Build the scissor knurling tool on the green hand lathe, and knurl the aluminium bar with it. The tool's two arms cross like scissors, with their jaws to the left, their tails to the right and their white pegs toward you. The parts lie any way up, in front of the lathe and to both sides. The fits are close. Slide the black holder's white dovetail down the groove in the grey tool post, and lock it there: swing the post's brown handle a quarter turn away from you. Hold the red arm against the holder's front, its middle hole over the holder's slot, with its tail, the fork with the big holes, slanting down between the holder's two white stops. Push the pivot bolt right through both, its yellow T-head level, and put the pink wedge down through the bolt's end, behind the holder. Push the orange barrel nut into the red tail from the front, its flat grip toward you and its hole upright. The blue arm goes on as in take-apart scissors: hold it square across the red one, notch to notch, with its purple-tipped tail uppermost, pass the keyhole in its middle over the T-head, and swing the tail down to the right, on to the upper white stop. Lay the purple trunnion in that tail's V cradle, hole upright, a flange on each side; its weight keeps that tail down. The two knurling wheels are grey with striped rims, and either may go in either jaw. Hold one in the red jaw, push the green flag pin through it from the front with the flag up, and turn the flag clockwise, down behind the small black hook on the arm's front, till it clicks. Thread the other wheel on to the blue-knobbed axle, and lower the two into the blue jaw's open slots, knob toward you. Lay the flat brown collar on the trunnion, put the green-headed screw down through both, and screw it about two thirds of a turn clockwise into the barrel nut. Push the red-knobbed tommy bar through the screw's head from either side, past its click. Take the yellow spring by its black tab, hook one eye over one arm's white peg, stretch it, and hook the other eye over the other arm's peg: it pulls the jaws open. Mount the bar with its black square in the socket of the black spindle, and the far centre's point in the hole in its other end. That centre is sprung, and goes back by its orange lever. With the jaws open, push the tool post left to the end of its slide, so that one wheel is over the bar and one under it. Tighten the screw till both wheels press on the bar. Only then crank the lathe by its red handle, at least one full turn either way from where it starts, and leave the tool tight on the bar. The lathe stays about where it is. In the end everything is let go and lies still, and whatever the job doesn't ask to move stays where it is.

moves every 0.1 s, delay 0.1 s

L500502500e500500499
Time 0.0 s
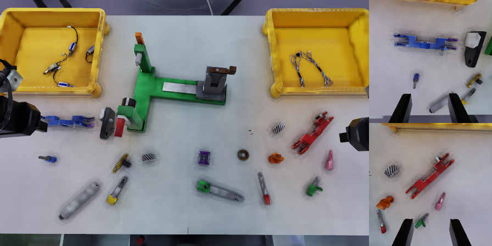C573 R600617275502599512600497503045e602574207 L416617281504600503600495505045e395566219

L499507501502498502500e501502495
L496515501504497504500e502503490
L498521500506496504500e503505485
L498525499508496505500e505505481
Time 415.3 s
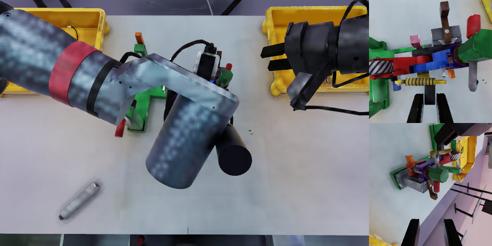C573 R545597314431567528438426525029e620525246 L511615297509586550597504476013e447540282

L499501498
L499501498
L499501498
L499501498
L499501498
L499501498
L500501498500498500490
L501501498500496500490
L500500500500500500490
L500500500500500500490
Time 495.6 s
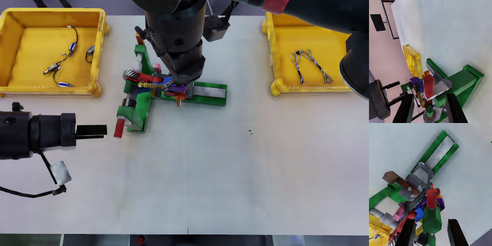C573 R500605310501600500556499417040e556536281 L460613278586548516451587506039e384549217

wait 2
R500485500
R500470500
R498462501
R499463501
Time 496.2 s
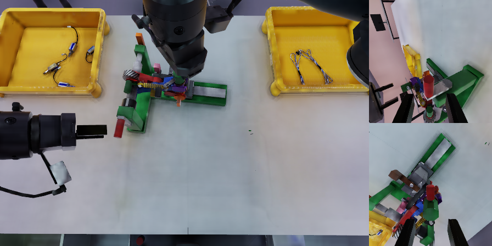C573 R500596310501600499556499417040e557533282 L460613278586548516451587506039e384549217

R499478501
R498493501e500491501
Re500494501
hold
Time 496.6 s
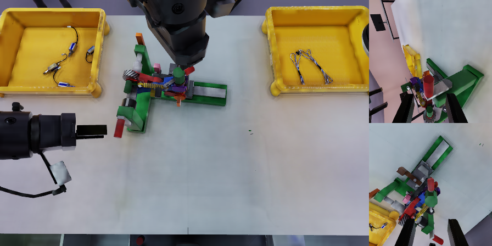C573 R500590310501600500556499417040e557529282 L460613278586548516451587506039e384549217

hold
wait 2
L504501502
L506502503
L507502503
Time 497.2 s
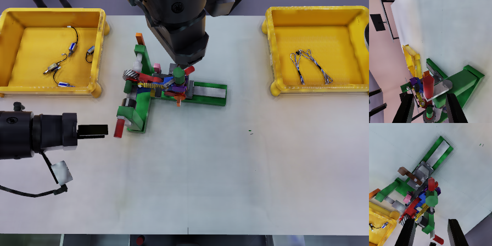C573 R500590310501600500556499417040e557528283 L461613278586548515451587506039e385549217

L507503503
L506503502499501500500
L505502502
L504502502
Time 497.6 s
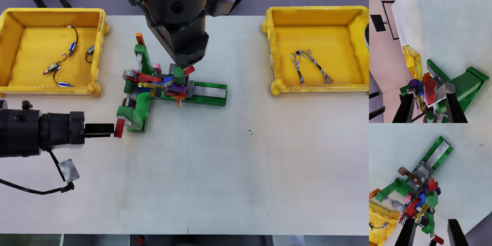C573 R500590310501600500556499417040e557528283 L464614279587548514451587506039e385551219

L503503501
L503503501
L503503502
L503502502
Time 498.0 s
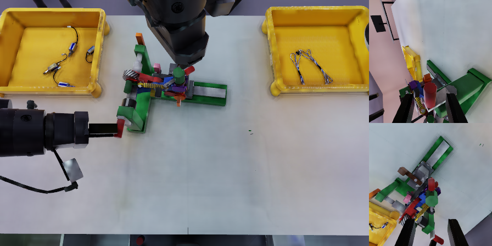C573 R500590310501600500556499417040e557528283 L465615279587548514451587506039e386552220

L502502502
L502502501
L502502501
L502502501
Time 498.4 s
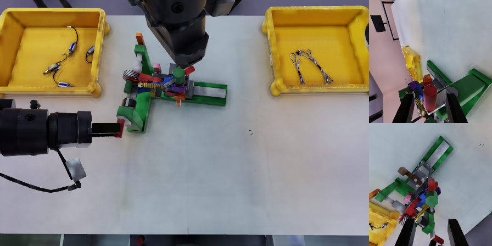C573 R500590310501600500556499417040e557528283 L466616280587548514451587506039e386553220

L502502501
L501502501
L501502501
L502502502
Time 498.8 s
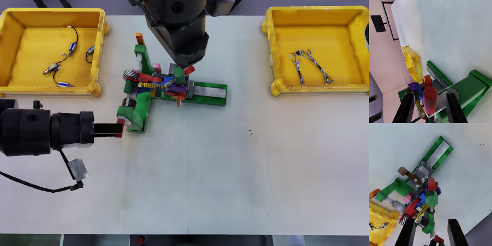C573 R500590310501600500556499417040e557528283 L467616280587548514451587506039e387553220

L502502502
L501501501
L501502501
L502502501
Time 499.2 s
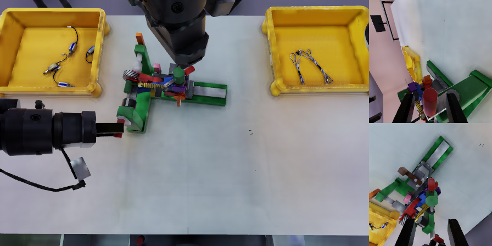C573 R500590310501600500556499417040e557528283 L468616280587548514451587506039e387554221

hold
hold
hold
hold
L499500500500500500461
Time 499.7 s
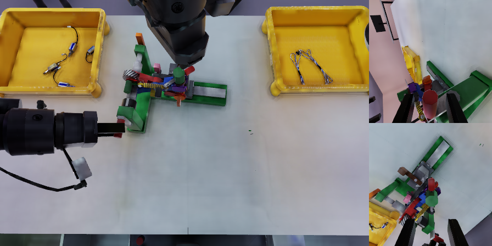C573 R500590310501600500556499417040e557528283 L468617280587548514451587506039e387554221

L499500500500500500461
L500500500500500500477
L500500500500500500483
L500500500500500500483
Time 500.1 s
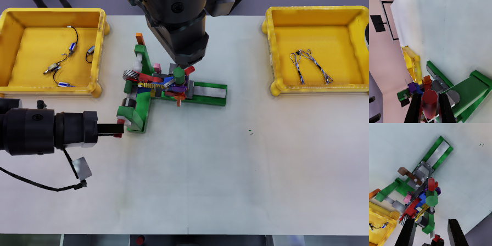C573 R500590310501600500556499417040e557528283 L468617280587548514451587506018e387554221

L500500500500500500483
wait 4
L495501501
L490502501
L488504502501499501490
L489506502500499501490
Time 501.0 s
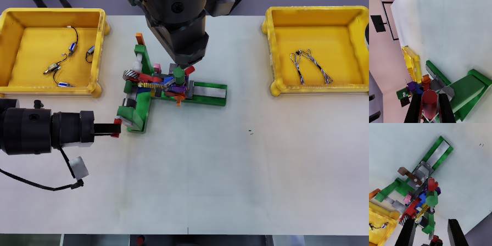C573 R500590310501600500556499417040e557528283 L466617281587548514451587506018e387554221

L489508501498500500490
L490510501
L493511501501500500490
L495511501504500500490
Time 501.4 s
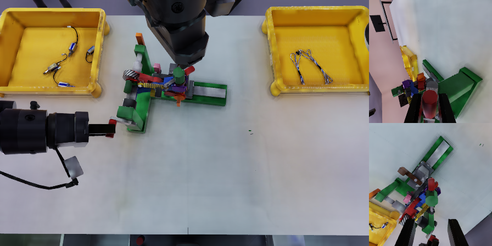C573 R500590310501600500556499417040e557528283 L462620281587548514451587506018e388556220

L498512500
L499512500497499500490
L501512500495499501490
L503512500
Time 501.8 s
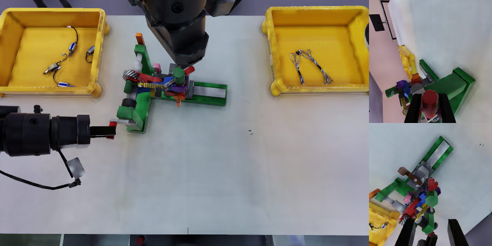C573 R500590310501600500556499417040e557528283 L461625281586548514451587505018e390559220

L506512499502500500490
L507511499505501499490
L509509499503501499490
L510507499497500500490
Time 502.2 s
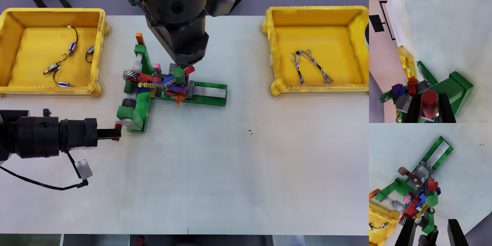C573 R500590310501600500556499417040e557528283 L463630281587547515451587508018e392562221

L511505499495499501490
L512504499
L513501499503501500490
L513499498506501499490
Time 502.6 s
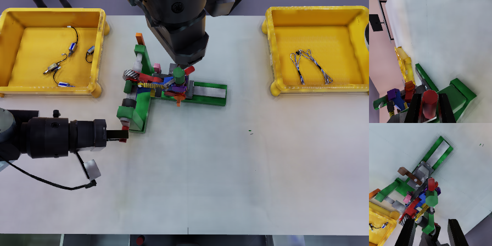C573 R500590310501600500556499417040e557528283 L468632280586549514450587506018e394564222

L513497498504500499490
L513495498498500500490
L513492498495500500490
L511490498499501500490
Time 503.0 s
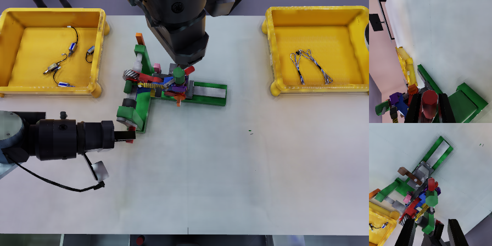C573 R500590310501600500556499417040e557528283 L472631280586549515450587505018e394564221

L510488498504502499490
L509486499503502499490
L506486500
L505486500
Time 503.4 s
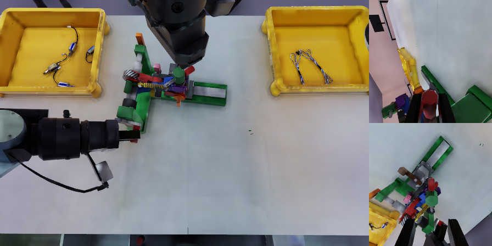C573 R500590310501600500556499417040e557528283 L475627279587548515451587506018e393563222

L502486501
L500485501
L498485501501499500490
L496486502500498500490
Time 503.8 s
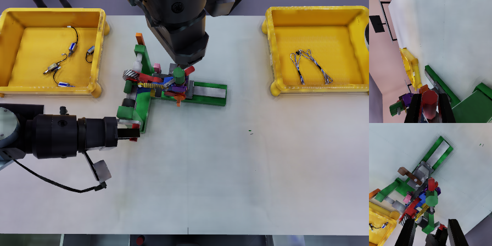C573 R500590310501600500556499417040e557528283 L476622279586548515450587506018e390559223

L494488502498500500490
L492489502500501500490
L491491503504501499490
L491493503504501499490
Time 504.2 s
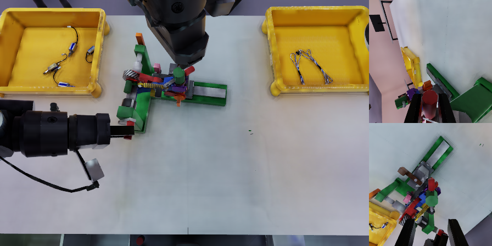C573 R500590310501600500556499417040e557528283 L473618280587548515451587507018e388556222

L493495502499499500490
L493497502496498501490
L493498502
L493498502502501500490
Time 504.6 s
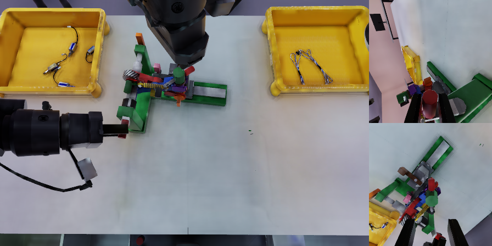C573 R500590310501600500556499417040e557528283 L470617280586548514451587504018e388555221

L493498502504501500490
L494500502
L495501502498499500490
L495501502495498501490
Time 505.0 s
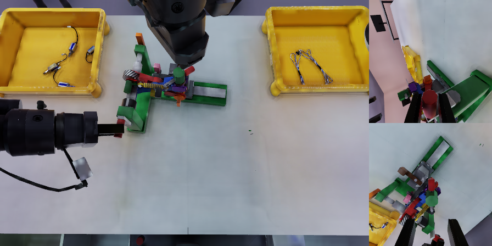C573 R500590310501600500556499417040e557528283 L468617280587547515451587507018e387555221

L495501502497499501490
L494501502503500500490
L494502502505500500490
L496502502
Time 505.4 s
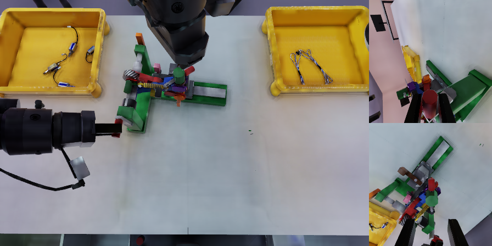C573 R500590310501600500556499417040e557528283 L467617281587547515451587506018e387554221

L497502501499500501490
L496502501497499501490
L495503502
L494503502501500501490
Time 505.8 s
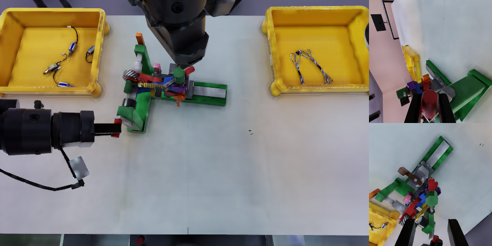C573 R500590310501600500556499417040e557528283 L467617281587547514452587505018e387555220

L494503502504500501490
L495503502503500500490
L496503501499499501490
L496504501496498502490
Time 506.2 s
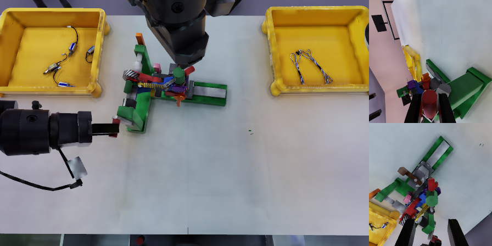C573 R500590310501600500556499417040e557528283 L465618281587547515452587506018e388555220

L496503501
L496502501503500500490
L497502501503500500490
L498502500
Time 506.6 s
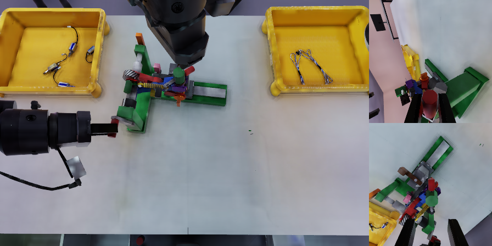C573 R500590310501600500556499417040e557528283 L464618281587547515451587506018e387555220

hold
hold
L499501500500500501519
L499501500500500501519
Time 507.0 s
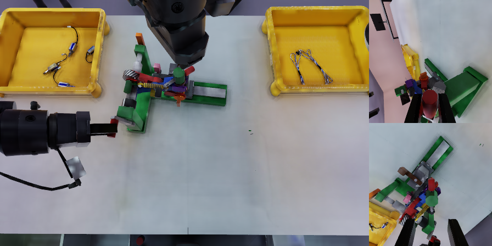C573 R500590310501600500556499417040e557528283 L464618281587547516451587506019e388555220

L500500500500500500514
hold
hold
hold
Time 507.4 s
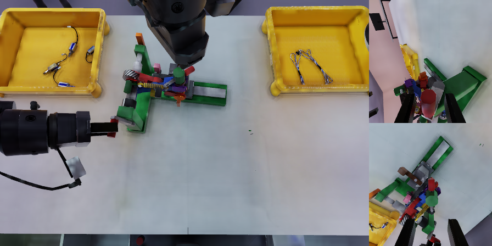C573 R500590310501600500556499417040e557528283 L464619281586548516451587506035e387554219

hold
L486481497
L472462494
L479474497
L494494498
hold
